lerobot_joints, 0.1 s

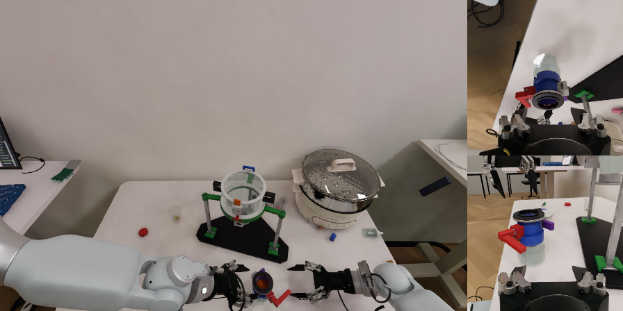R joints -53 43 0 67 30 22 -71, 388 -181 45, 11 92 -37, 99 -13 -3, 76. L joints -17 -48 90 -121 103 -16 20, 348 -53 145, 28 -64 -71, 92 40 0, 70. Camera 100 -9 833, 76 2 -65, 2 -100 -1
{"right_j1.pos": -52.9, "right_j2.pos": 43.3, "right_j3.pos": -0.1, "right_j4.pos": 67.3, "right_j5.pos": 29.9, "right_j6.pos": 22.1, "right_j7.pos": -70.9, "right_grip.pos": 84, "left_j1.pos": -17.1, "left_j2.pos": -48.3, "left_j3.pos": 90.1, "left_j4.pos": -120.8, "left_j5.pos": 103.4, "left_j6.pos": -16.2, "left_j7.pos": 20.1, "left_grip.pos": 78}

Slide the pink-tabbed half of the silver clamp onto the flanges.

{"right_j1.pos": -50.8, "right_j2.pos": 41.7, "right_j3.pos": 0.3, "right_j4.pos": 68.8, "right_j5.pos": 29.6, "right_j6.pos": 14.7, "right_j7.pos": -68.6, "right_grip.pos": 85, "left_j1.pos": -17.1, "left_j2.pos": -48.3, "left_j3.pos": 90.1, "left_j4.pos": -120.8, "left_j5.pos": 103.4, "left_j6.pos": -16.2, "left_j7.pos": 20.1, "left_grip.pos": 79}
